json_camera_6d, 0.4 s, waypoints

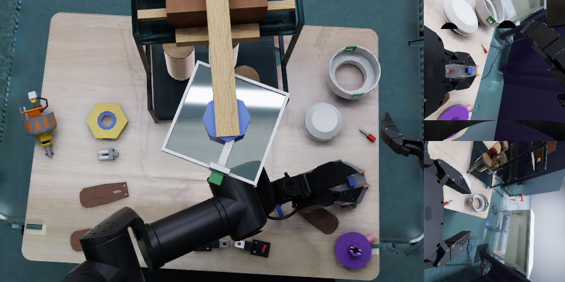R 403 -73 1078, -17 -66 73, 98 -21 4, 108. L 315 92 1182, 74 -7 66, 26 95 -19, 31. Camera 1206, 0 -20 -98
{"right": {"position": [0.403, -0.073, 1.078], "rotation": [-0.129, -0.724, -0.678, 0.976, -0.213, 0.041], "gripper": 0.108}, "left": {"position": [0.315, 0.092, 1.182], "rotation": [0.613, -0.318, -0.723, 0.263, 0.945, -0.193], "gripper": 0.031}}

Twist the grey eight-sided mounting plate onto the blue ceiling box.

{"right": {"position": [0.403, -0.073, 1.078], "rotation": [-0.129, -0.724, -0.678, 0.976, -0.213, 0.041], "gripper": 0.108}, "left": {"position": [0.315, 0.092, 1.185], "rotation": [0.620, -0.313, -0.720, 0.257, 0.947, -0.191], "gripper": 0.017}}
